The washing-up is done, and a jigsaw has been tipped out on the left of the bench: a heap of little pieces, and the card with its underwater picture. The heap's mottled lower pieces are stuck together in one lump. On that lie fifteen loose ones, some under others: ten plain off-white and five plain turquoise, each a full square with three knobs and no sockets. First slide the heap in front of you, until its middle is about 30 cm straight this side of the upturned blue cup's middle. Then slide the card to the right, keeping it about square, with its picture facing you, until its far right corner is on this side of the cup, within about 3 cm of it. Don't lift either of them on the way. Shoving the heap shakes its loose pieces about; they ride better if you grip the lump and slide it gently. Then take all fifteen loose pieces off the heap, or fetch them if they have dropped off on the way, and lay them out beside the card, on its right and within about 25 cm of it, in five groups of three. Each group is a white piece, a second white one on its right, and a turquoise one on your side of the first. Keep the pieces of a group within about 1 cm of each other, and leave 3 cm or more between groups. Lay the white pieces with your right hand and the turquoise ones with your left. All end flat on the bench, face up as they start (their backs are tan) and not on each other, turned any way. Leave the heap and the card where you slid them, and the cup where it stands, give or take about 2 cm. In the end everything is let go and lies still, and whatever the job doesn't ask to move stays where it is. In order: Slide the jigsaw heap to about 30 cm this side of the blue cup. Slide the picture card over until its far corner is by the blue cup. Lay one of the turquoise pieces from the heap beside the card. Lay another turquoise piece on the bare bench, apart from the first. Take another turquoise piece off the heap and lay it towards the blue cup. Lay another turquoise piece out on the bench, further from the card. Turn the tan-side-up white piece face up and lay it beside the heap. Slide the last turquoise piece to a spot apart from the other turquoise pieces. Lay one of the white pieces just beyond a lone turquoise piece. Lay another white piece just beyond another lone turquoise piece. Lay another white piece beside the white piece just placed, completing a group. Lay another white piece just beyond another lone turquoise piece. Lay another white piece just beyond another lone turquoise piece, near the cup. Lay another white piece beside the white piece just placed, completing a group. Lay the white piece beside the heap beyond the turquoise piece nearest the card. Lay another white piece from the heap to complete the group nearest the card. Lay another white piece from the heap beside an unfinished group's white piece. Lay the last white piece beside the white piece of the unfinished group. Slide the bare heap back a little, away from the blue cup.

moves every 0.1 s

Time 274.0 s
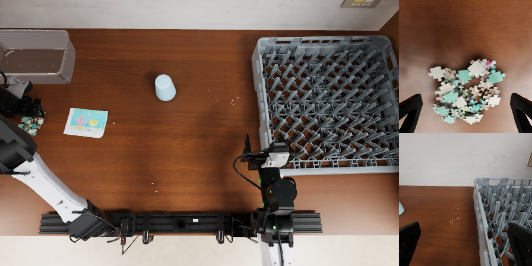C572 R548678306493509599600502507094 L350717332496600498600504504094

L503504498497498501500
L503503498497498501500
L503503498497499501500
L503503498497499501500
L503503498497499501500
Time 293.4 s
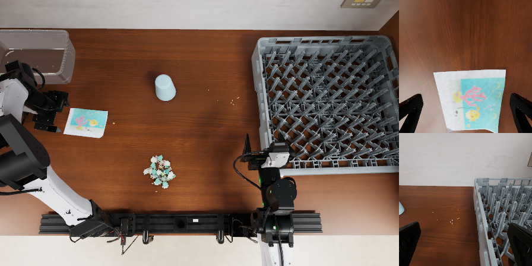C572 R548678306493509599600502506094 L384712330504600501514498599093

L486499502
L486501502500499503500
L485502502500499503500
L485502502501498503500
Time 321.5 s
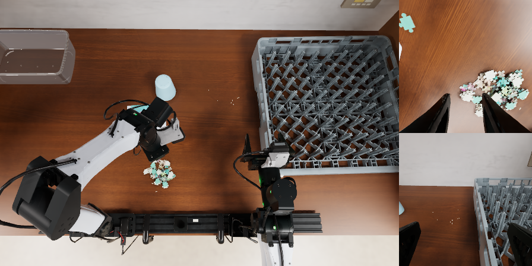C572 R548678306493509599600502506094 L468709298510599497547492412035

L494498476499530498500
L494498475499530498500
L494498475499530498500
L494499475498530497500
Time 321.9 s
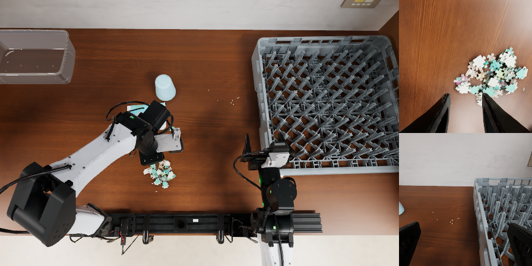C572 R548678306493509599600502506094 L466709295509599494525492403035

L495500475498530497500
L495500475498530497500
L495500475498530498500
L495500475498530498500
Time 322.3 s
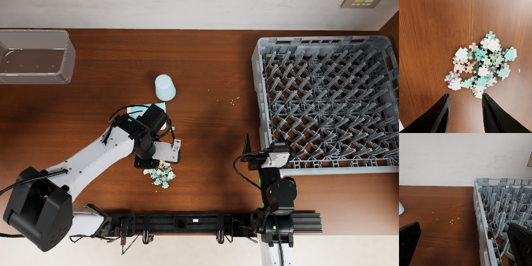C572 R548678306493509599600502506094 L464708291509599491498491400035

L495503476498526498500
L495506477498522498500
L496505481498515498500
L498506485498510498500
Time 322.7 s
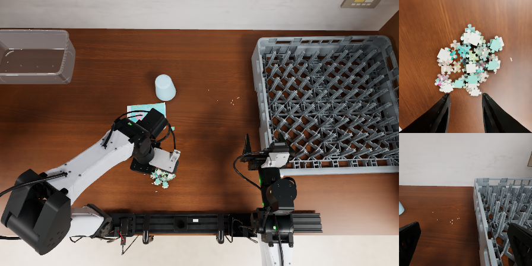C572 R548678306493509599600502506094 L463709287507599488477490403035

L499508488499506498500
L499510488499504499500
L499509489499503499500
L499509489498503499500
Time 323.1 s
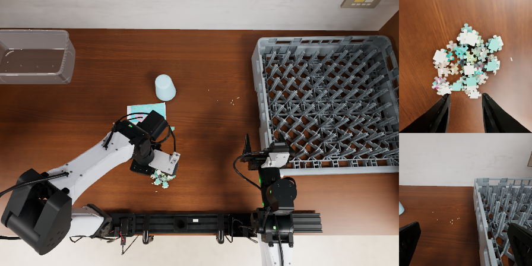C572 R548678306493509599600502506094 L463711286507599488475490404035

L499510489498503499500
L499508489498503499500
L498507489497503499500
L498506489497502499500
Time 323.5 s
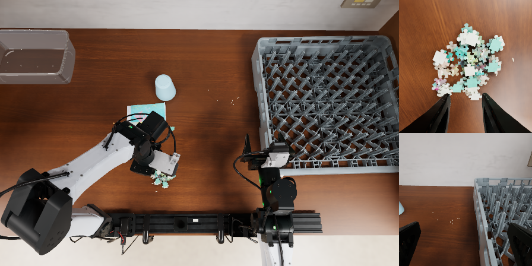C572 R548678306493509599600502506094 L463712286507599488474491404035

L499506489497502500500
L499506489497502500500
L498506489497502500500
L499505491
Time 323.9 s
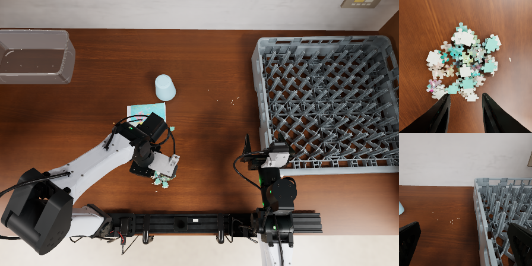C572 R548678306493509599600502506094 L462713285507599487474489404035

L501502495
L501500498
hold
hold
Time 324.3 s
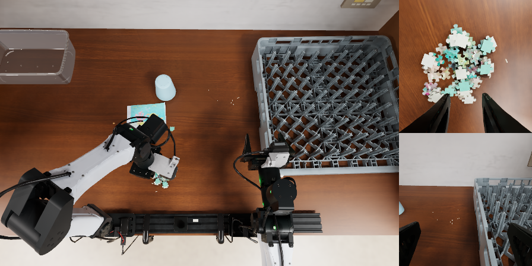C572 R548678306493509599600502506094 L462713284507599485472488405035

hold
L499502500499502492500
L499505500498504485500
L499506499498503487500
L501504499499503492500
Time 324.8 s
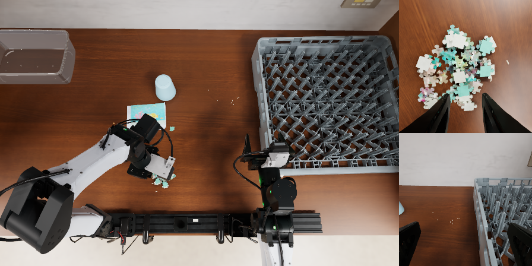C572 R548678306493509599600502506094 L462716283515597483470488405035

L502502500500502495500
L500502501
L499504502
L499503502
